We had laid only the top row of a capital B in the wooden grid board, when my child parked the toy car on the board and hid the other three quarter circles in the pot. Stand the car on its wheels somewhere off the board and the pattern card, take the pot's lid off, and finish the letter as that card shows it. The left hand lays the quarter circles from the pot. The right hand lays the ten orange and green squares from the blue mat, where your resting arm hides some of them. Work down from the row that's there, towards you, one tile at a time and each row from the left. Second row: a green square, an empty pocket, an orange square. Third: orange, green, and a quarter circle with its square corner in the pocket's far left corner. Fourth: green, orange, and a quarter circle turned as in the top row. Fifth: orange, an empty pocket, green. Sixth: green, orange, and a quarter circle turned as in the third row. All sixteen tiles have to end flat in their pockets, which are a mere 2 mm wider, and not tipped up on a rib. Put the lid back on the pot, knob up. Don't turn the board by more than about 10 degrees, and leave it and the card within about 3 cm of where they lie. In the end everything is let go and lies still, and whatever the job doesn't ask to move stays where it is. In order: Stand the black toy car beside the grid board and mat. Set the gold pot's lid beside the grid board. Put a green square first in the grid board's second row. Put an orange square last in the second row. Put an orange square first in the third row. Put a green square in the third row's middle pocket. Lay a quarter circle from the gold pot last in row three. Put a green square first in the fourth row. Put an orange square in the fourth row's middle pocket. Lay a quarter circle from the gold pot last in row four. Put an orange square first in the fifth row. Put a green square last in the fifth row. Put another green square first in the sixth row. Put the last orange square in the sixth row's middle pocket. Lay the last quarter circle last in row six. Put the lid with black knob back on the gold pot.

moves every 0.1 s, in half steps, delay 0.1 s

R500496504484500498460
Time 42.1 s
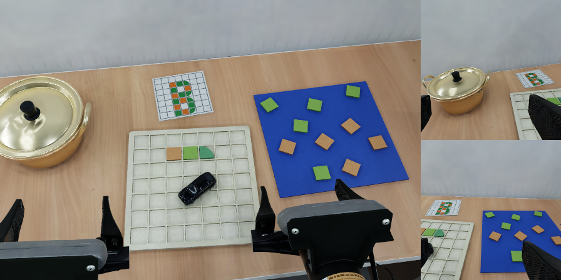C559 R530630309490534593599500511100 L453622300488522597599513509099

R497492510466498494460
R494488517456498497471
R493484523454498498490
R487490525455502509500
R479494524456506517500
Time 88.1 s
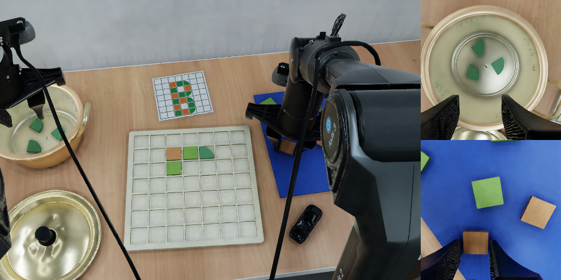C559 R534662342500600499594500465024 L426637342496599510594500535044

R500500500500500500494
R500500500500500500494
R500500500500500500494
R500500500500500500504
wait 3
R500490502502500500500
R499480506506500501500
R499464506
R500450502
R476446485500492498500
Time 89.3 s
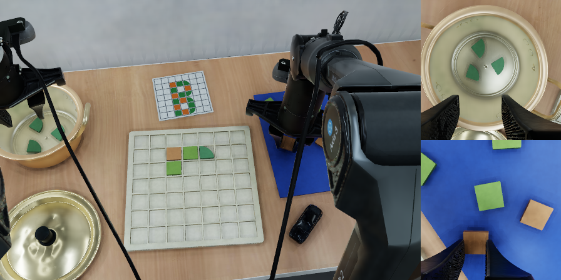C559 R534659344500600502594501465024 L426637342496599510594500535044

R454448464493482495500
R446458459491478495500
R439472452491478495500
R436484450491478493500
R432490445491478493500
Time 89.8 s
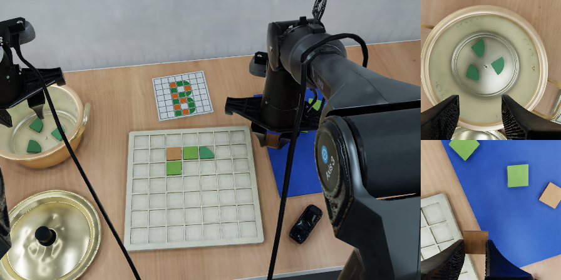C559 R524652339501600499597499477024 L426637342496599510594500535044

R455498454491484493500
R453502458491484495500
R446504461491482493500
R440506461489480493500
R453506468491484493500
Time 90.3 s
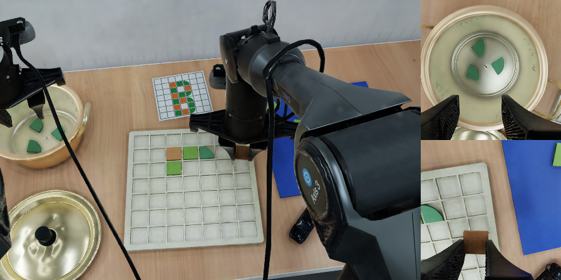C559 R510651331503600494600496492024 L426637342496599510594500535044

R466514484491484495500
R472518495491482495500
R474520497491482495500
R478518495491482495500
R487510494493488495500
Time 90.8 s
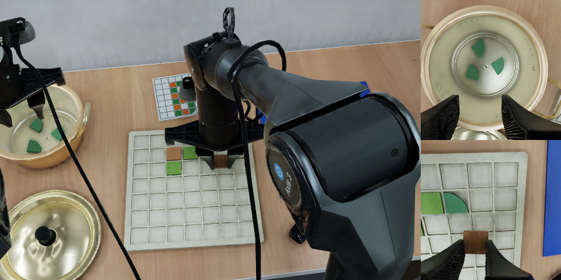C559 R504654330506599490600494501024 L426637342496599510594500535044

R491508495494492497500
R491508495
R489510495
R489510495
R486510498
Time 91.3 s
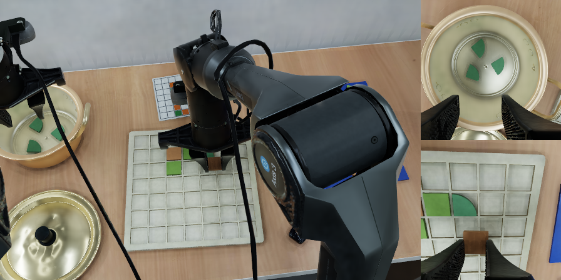C559 R501657330507599488600493506024 L426637342496599510594500535044

R486510500
R490506501
R492504499
R494500497
R496500498
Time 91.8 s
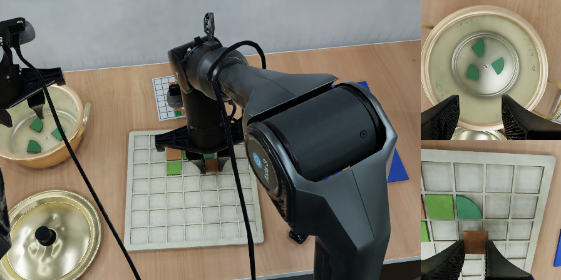C559 R500658331508599487599493507024 L426637342496599510594500535044

R496500498
R496500498
R496500498
R496500498
R496500498
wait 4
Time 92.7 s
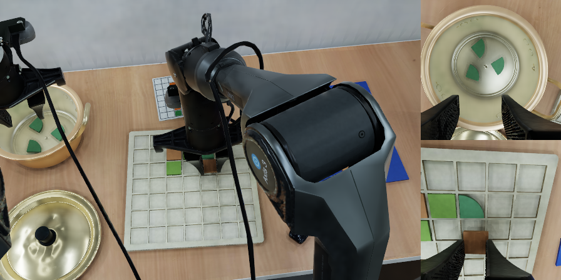C559 R500658330508599487599493507024 L426637342496599510594500535044

R498504502
R498506504
R495508505
R495508505
R495508505
R495508505
R497508506
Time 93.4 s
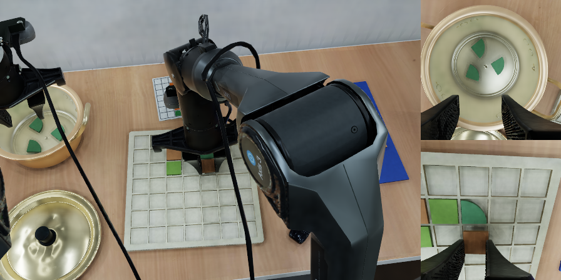C559 R499660331508599487599493507024 L426637342496599510594500535044

R497508506
R498504504
hold
hold
hold
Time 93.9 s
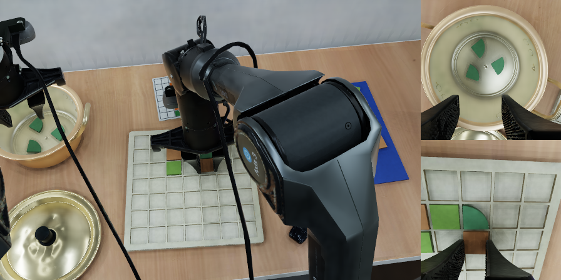C559 R498661332508599487599493507024 L426637342496599510594500535044

R500500500500500500514
R500500500500500500509
hold
hold
hold
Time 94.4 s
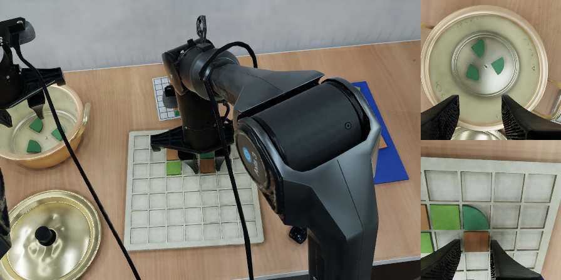C559 R498661332508599487599493507033 L426637342496599510594500535044

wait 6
R500490502504500500500
R497480506508500503500
R497464506506500503500
R500450504
R530456504504512500512
R562468503504524500512
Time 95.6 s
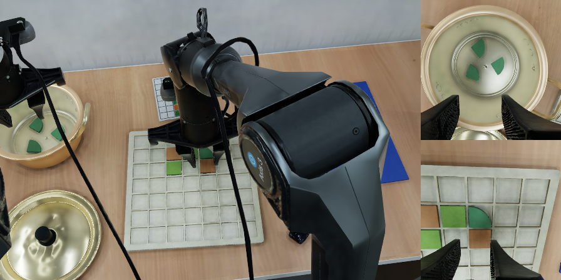C559 R497656334506599491600494506038 L426637342496599510594500535044

R568480502504526498506
R581492500502530498500
R586496502504532498500
R580498504504528498500
R582498504506528499500
